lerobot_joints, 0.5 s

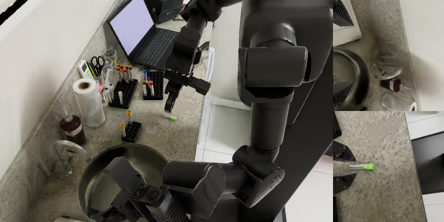R joints -48 -37 87 -121 55 4 88, 281 -48 66, 17 -2 -99, 17 98 0, 23. L joints 3 8 47 -130 -31 47 -91, 376 442 241, 76 -31 -58, -38 -92 -1, 103. Camera 145 741 932, 12 -66 -74, -98 -18 0
{"right_j1.pos": -48.2, "right_j2.pos": -37.5, "right_j3.pos": 87.0, "right_j4.pos": -121.3, "right_j5.pos": 54.6, "right_j6.pos": 4.1, "right_j7.pos": 88.1, "right_grip.pos": 22, "left_j1.pos": 3.3, "left_j2.pos": 8.0, "left_j3.pos": 46.9, "left_j4.pos": -130.2, "left_j5.pos": -31.2, "left_j6.pos": 47.2, "left_j7.pos": -91.5, "left_grip.pos": 100}

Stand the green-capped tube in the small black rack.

{"right_j1.pos": -47.1, "right_j2.pos": -36.4, "right_j3.pos": 88.8, "right_j4.pos": -115.7, "right_j5.pos": 56.3, "right_j6.pos": 3.1, "right_j7.pos": 83.4, "right_grip.pos": 24, "left_j1.pos": 3.3, "left_j2.pos": 8.0, "left_j3.pos": 46.9, "left_j4.pos": -130.2, "left_j5.pos": -31.2, "left_j6.pos": 47.2, "left_j7.pos": -91.5, "left_grip.pos": 100}
